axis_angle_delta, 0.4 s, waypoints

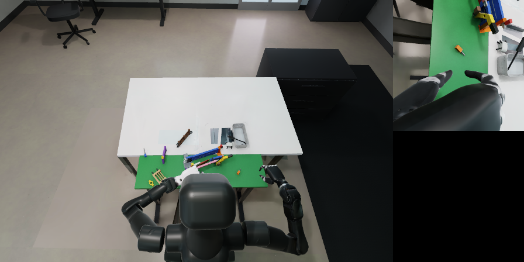R 326 -354 173, 36 44 -83, 92 1 40, 20, tips 2 92 166, 2 133 184, -10 96 122, -27 101 119, -48 106 117. L 369 -11 101, 50 -50 -71, 2 -81 59, 20, tips -4 104 163, -3 145 171, 7 110 114, 24 113 115, 42 111 114. Camera -88 40 1249, 56 -3 -83, -4 -100 1

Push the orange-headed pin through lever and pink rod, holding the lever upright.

right position: -1.2 -2.3 0.0; rotation: -0.19 -0.18 -0.96 2.7; gripper: 2.6; thumb: 0.0 0.0 0.0; index: 0.0 -0.1 0.0
left position: 0.5 -14.5 -2.6; rotation: 0.46 -0.73 -0.50 30.4; gripper: 2.4; thumb: 0.0 0.0 0.0; index: 0.0 0.0 0.0
